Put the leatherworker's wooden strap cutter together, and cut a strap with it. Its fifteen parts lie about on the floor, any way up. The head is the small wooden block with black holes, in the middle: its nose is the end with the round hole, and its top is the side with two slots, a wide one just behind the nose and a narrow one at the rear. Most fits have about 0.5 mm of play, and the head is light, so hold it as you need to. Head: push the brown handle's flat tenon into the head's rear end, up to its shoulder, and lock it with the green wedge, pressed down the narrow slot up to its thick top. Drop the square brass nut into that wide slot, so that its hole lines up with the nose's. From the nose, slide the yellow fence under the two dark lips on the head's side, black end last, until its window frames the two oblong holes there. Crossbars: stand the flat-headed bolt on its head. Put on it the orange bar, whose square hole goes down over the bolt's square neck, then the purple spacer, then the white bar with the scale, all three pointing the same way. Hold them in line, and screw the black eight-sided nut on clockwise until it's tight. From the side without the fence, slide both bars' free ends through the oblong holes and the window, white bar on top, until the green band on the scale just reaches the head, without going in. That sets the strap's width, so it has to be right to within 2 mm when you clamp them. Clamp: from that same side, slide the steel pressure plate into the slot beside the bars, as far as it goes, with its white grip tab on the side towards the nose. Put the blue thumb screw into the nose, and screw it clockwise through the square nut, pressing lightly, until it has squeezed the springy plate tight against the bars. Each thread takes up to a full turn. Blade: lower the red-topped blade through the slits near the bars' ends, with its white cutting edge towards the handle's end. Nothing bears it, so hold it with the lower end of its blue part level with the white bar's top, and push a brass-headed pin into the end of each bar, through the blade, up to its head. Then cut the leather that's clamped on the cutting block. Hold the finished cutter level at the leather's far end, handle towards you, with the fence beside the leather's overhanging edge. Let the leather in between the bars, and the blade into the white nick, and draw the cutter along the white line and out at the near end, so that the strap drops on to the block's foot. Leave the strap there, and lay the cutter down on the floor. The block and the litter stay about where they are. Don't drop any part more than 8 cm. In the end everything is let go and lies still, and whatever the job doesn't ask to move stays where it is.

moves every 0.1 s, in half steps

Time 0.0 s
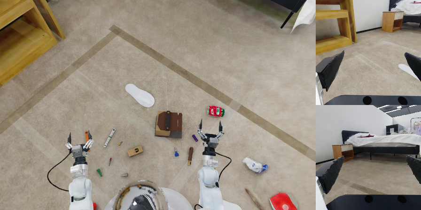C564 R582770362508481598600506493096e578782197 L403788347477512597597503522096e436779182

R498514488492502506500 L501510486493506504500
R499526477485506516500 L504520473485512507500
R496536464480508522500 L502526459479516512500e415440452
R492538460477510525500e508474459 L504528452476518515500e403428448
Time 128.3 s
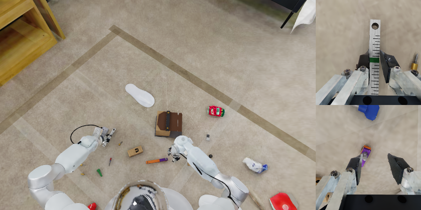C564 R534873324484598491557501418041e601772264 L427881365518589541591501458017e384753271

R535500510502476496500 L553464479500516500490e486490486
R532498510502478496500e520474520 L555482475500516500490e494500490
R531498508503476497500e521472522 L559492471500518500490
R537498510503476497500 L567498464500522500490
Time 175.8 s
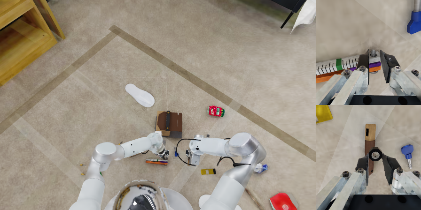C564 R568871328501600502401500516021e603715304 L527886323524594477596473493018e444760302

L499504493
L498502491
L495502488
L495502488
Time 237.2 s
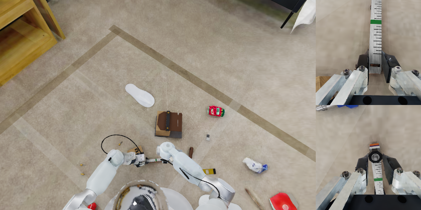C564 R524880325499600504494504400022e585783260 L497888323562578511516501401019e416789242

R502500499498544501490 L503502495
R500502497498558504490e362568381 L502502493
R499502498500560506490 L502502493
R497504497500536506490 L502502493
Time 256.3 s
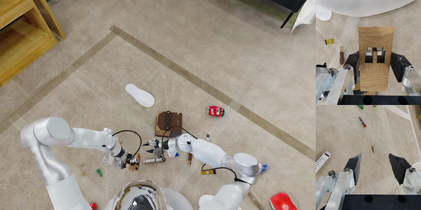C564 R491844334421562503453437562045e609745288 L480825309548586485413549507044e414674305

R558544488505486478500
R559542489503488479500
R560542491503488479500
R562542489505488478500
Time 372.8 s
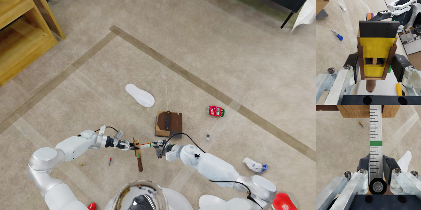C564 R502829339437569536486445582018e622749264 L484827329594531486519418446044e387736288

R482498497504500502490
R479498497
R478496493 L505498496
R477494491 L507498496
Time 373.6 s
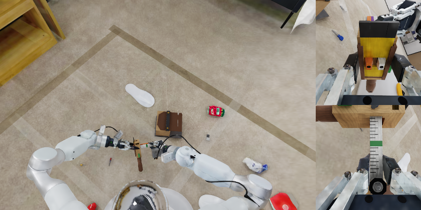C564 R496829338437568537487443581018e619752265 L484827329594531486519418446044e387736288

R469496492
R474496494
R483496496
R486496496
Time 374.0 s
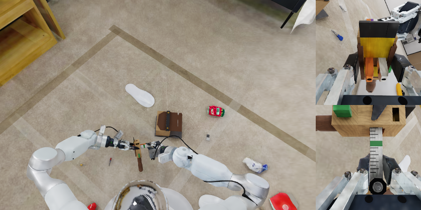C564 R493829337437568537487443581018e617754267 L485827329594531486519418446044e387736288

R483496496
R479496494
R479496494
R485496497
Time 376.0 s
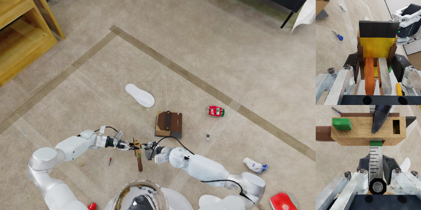C564 R488828336437568537487443581018e615756268 L484827329594531486519418446044e387736288

hold
hold
hold
R496498498
R496498498
R496498498
R496498498
hold
hold
hold
hold
R501500502
R504500502
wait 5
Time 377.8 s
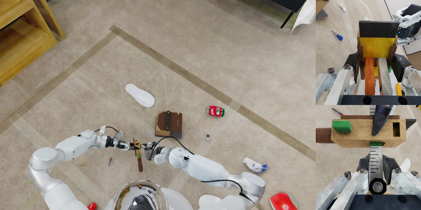C564 R488828336436568537486443581018e615756268 L485827328594530486519418446044e387736288

hold
hold
R504500502
R505502503
R504502502
R504502502
R504502502
R504502502
R504502502
R504502502
R504502502
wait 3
R504502502
R507502502
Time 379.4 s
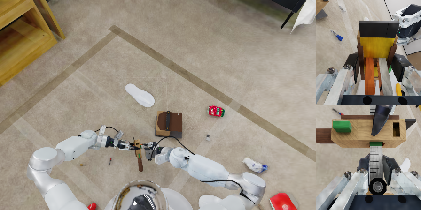C564 R488828335436568537486443581018e615756268 L485827328594530486518418446044e387736288

R507502502
R505502503
R504502502
R504502502
R504502502
R504502502
hold
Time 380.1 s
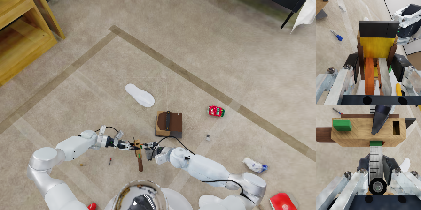C564 R489828336436568537487443581018e616756268 L485827328594530486519418446044e387736288

hold
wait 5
R494500500
R493500498
R490498498
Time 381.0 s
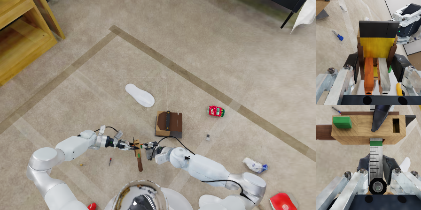C564 R489828336437568537487443581018e616756268 L484827329594531486519418446044e387736288

R489498496 L504500499
R492498496 L504498499
R495498497 L504498499
R496498498
R496498498
R496498498
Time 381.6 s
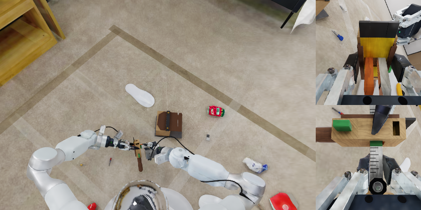C564 R488828336437568537487443581018e615756268 L484827329594531486519418446044e387736288

R496498498
hold
hold
hold
hold
R501500502
R504500502
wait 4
R506500500
R507500502
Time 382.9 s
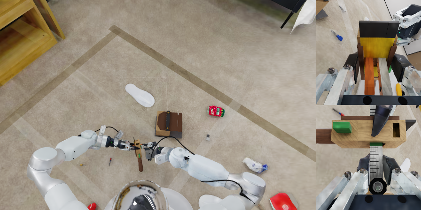C564 R488828335436568537486443581018e615756268 L485827329594530486519418446044e387736288

R507502502
R504502502
R504502502
R504502502
R504502502
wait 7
R500500500500500500514
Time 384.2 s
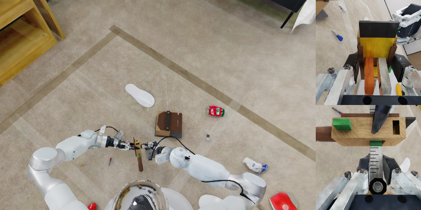C564 R489828336436568537487443581018e616756268 L485827329594530486519418446044e387736288

R500500500500500500513
R499500498500500500511
hold
hold
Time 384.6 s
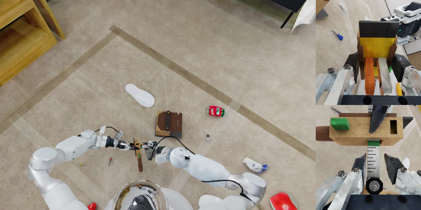C564 R489828336436568537487443581029e616756268 L485827328594531486519418446044e387736288

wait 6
R496500498
R495502497
R495500497498500501471
R496500498498500501471
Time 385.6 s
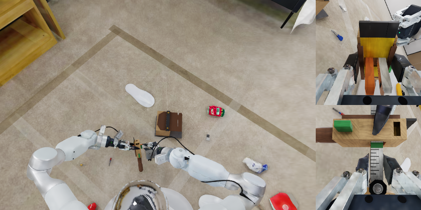C564 R488828335436568537487443581019e615756268 L485827329594531486519418446044e387736288

R498500501500500500480
R498500501500500500483
R497500500500500500483
R499500498500500500483
R500500500
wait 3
R497500500
R496498498
R496498498500500500514
R496500498500500500513
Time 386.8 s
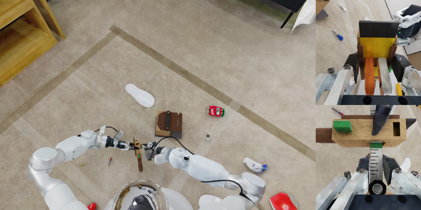C564 R488828335437568537487444581022e615756268 L485827329594531486519418446044e387736288

R496500498500500500511
hold
hold
hold
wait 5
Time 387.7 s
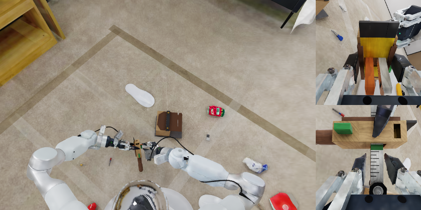C564 R487828335437568537487444581029e615757268 L485827329594531486519418446044e387736288

R500500500500500500471
R500498500500500500471
R500500500500500500480
R500500500500500500483
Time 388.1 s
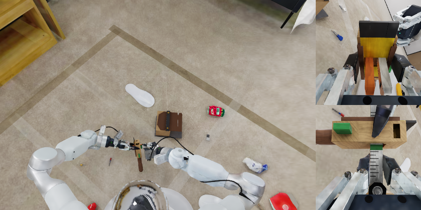C564 R487828335437568537487443581018e615757268 L485827328594531486519418446044e387736288

R500500500500500500483
R500500500500500500483
R497500500
R494500500
R496500498
R496498498
R496498498
R496498498
R496498498
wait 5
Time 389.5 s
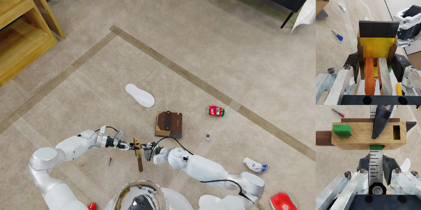C564 R487828335437568537487443581018e614757268 L485827328594531486519418446044e387736288

hold
hold
hold
R499500498
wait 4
R501500502
R504502502
R503502500500500500514
R503500500500500500513
R504502502500500500511
R505504503
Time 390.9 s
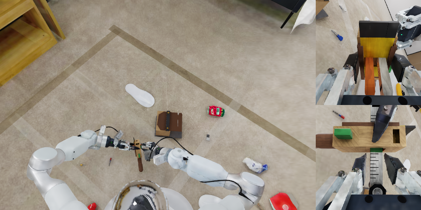C564 R486828335436568537487443581029e614757268 L485827329594531486519418446044e387736288

R507504505
R507504505
R505502503
R504502502
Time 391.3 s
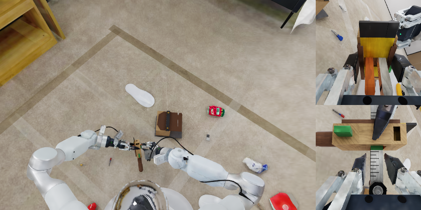C564 R487828335436568537487443581029e615757268 L485827329594531486519418446044e387736288

hold
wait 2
R504500502
R508500504
R507500502500500500471
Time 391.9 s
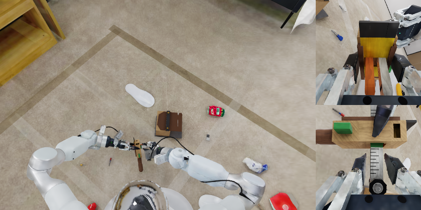C564 R488828335437568537487443581025e615756268 L485827329594531486519418446044e387736288

R503500500500500500471
R499498498500500500480
R499500498500500500483
R499500498500500500483
R499500498500500500483
R502500499
R503500500
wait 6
R503500500500500500514
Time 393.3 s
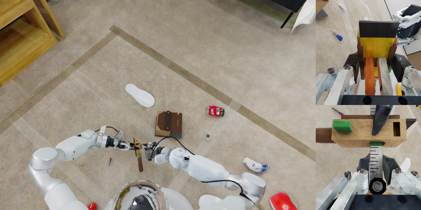C564 R488828335437568537487443581018e615756268 L485827328594530486519418446044e387736288

R503500500500500500513
R501500502500500500511
hold
hold
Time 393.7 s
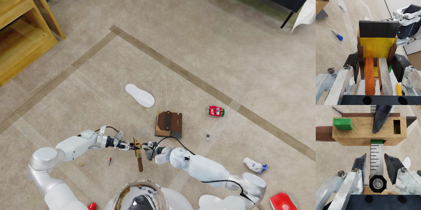C564 R489828335437568537487443581029e616756268 L485827329594531486519418446044e387736288

hold
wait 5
R500500500500500500470
R500500500500500500470
R500500500500500500480
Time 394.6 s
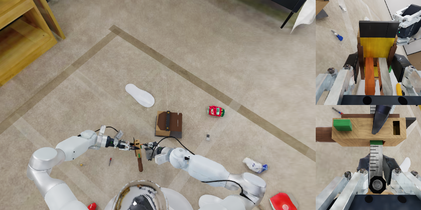C564 R489828335437568537487443581018e616756268 L485827329594531486519418446044e387736288

R500500500500500500483
R500500500500500500483
R500500500500500500483
R503500500
hold
R506500500
R506502500
R506502500
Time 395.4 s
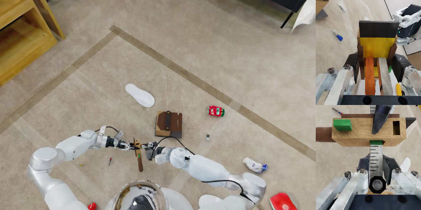C564 R489828335436568537487443581018e616756268 L485827328594530486519418446044e387736288

R504502502
R504502502
R504502502
R506502500
R504502502
R504502502
R504502502
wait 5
R504502502
R504502502
R504502502
R504502502
R504502502
R504502502
R504502502
R504502502
R504502502
R504502502
R504502502
R504502502
R504502502
R504502502
R504502502
R506502500
R506502500
R504502502
R504502502 L497502500
R504502502 L497502500
R504502502 L496502501
R504502502 L497502500
R504502502
R504502502 L497502500
R504502502 L497502500
R504502502 L497502500
R504502502 L497502500
R504502502 L497502500
R504502502 L497502500
R504502502 L497502500
R504502502 L497502500
R507502502 L497502500
R507502502 L497502500
R505502503 L496502501
R504504502 L496502501
R504504502 L496502501
R504502502 L496502501
R504502502 L496502501
R504504502 L496502501
R504504502 L496502501
R504502502 L496502501
R504502502 L496502501
R504504502 L496502501
R504504502 L496502501
R504502502 L496502501
R505502503 L496502501
R507504502 L496502501
R504502502 L497502500
R504502502 L497502500
R504504502 L496502501
R504504502 L496502501
R504504502 L497502500
R504502502 L497502500
R504502502 L497502500
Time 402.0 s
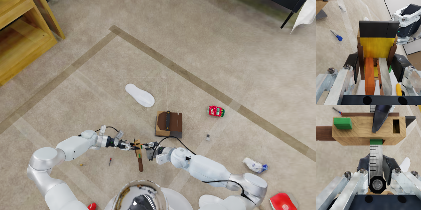C564 R490828336436568537487443581018e616755267 L485827328594530486518418446044e387736288

R504502502 L497502500
hold
hold
hold
hold
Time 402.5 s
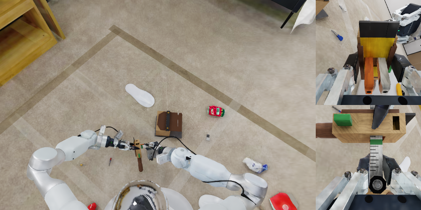C564 R490828336437568537487443581018e617755267 L485827329594531486519418446044e387736288

hold
R496498498
R493498498
R492498496
R489498496
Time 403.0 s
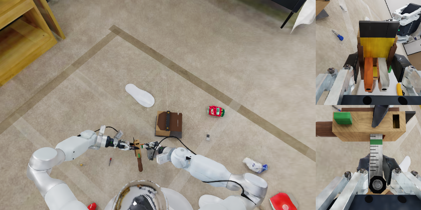C564 R491829336437568537487444582018e616755267 L484827329594531487519418446044e387736288

R489498496
R490498495
R492496496 L503498497
R492496496 L503498497
R492498496 L503498497
R492498496 L504498499
R495496497 L503498500
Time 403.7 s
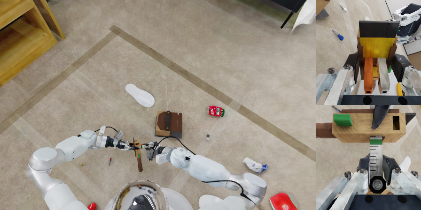C564 R490829336437568537487444581018e616756267 L484827329594531486519418446044e387736288

R496498498
R499498498
hold
hold
hold
hold
R497500500
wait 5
R499500498
R497500500
hold
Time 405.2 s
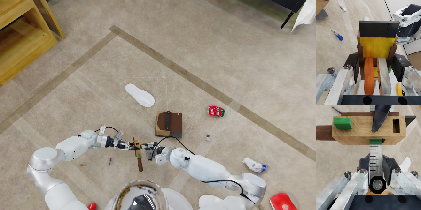C564 R489828336437568537487443581018e616756268 L485827329594531486519418446044e387736288

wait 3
R502500499
hold
R502500499500500500514
R502500499500500500513
R502500499500500500511
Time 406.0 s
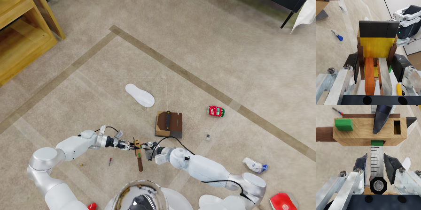C564 R489828335437568537487443581027e616756268 L485827329594530486519418446044e387736288

hold
hold
hold
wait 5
R500498503500500500511
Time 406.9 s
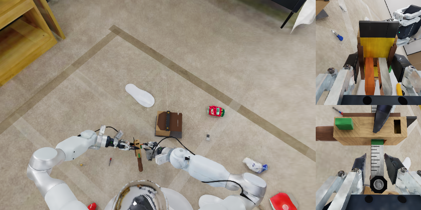C564 R489828335437568537487443581029e616756267 L485827329594531486519418446044e387736288

R500498503500500500511
R500500500500500500508
hold
hold
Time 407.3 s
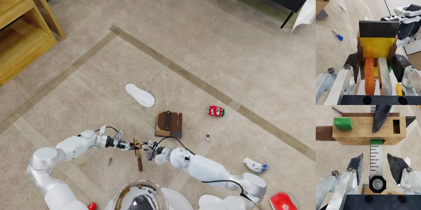C564 R489828336437568537487443581039e617755267 L485827329594531486519418446044e387736288

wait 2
R518482490
R537462482
R560464484500508503506
R569476489498514507506
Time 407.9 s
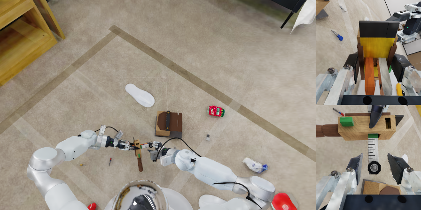C564 R497822333436567539491444582042e622750262 L485827329594531486519418446044e387736288

R548494491498510504505
R546514505500516506500
R553526513499524511500
R556534510496522508500
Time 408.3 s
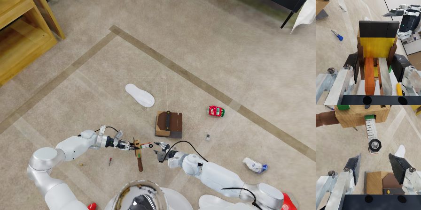C564 R506824334438563546505444583045e627746255 L485827329594531486519418446044e387736288

R557534512496522508500 L516490497504506499490
R561534516498526513500 L530480495510512497490
R559536510496522508500 L533476498510512497490
R559536510495524507500 L540472498512514495490
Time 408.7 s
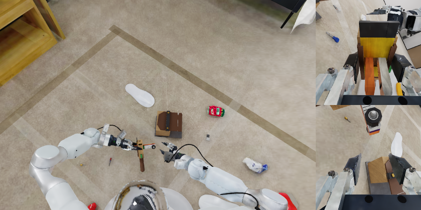C564 R517830337441559555523447581045e629745249 L489825328593531481514421440044e389735291

R562532518496528511500 L550468497516518494490
R556534510496522508500e501506470 L549468495513518494490
R559536510498522507500e499510472 L547466497513518494490
R561534516499526511500 L550466497516520494490
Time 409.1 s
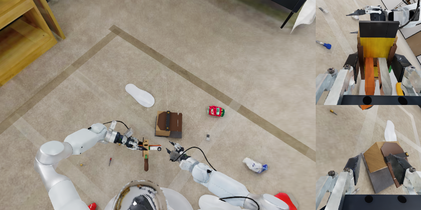C564 R528835340447555564541450576045e629746244 L499819326591530471502427432044e394734295

R552534511498522510500 L545468501515516496490
R554534512498524510500 L544468502515516496490
R560534515498528513500 L547468497517518496490
R553534510496522508500 L547468497515516496490
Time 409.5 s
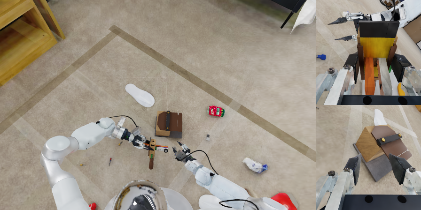C564 R539841343454552572558456568045e628748241 L508813325588531463491435425044e400732301

R552532511496522508500 L546468498513518494490
R558532516498526513500 L550468497516520494490
R552532511498522510500 L547470502515516496490
R553532510498522510500 L537472503512512495490
